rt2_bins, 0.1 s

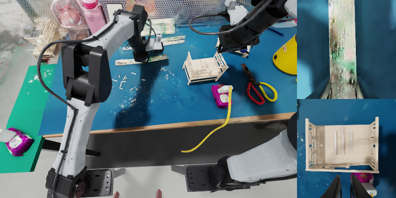R 395 -264 189, 32 4 -95, 11 -99 0, 13. L 514 -2 17, 17 -27 -95, -98 -13 -14, 28. Camera 51 4 543, 42 -2 -91, -4 -100 0

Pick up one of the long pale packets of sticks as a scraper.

0 128 128 128 128 128 128 223 128 128 128 128 128 128 255
